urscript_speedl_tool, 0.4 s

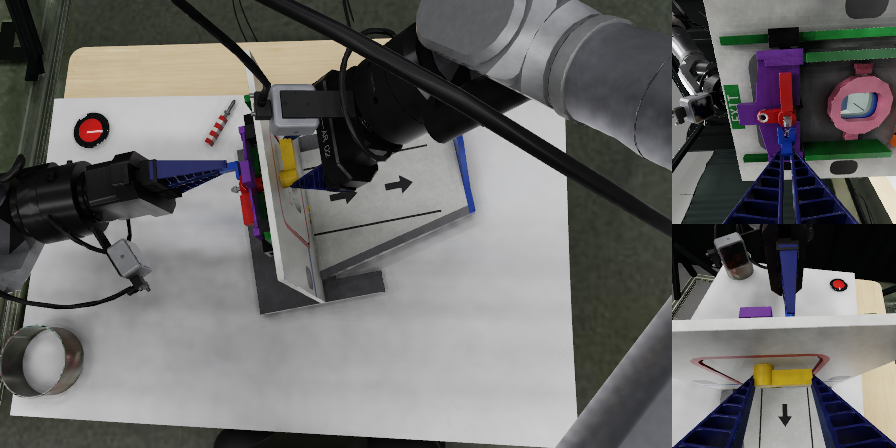R -134 645 216, -75 65 -13, -17 0 99, 55. L -220 649 210, 99 0 13, 0 100 3, 9. Camera 856, -13 97 21, 99 13 0

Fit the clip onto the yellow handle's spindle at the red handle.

speedl(in_tool([0.000, 0.000, 0.000, 0.00, 0.00, 0.00]), a=5) # right
rq_move(221) # right
speedl(in_tool([0.000, -0.001, 0.008, 0.00, 0.00, 0.00]), a=5) # left
rq_move(255) # left
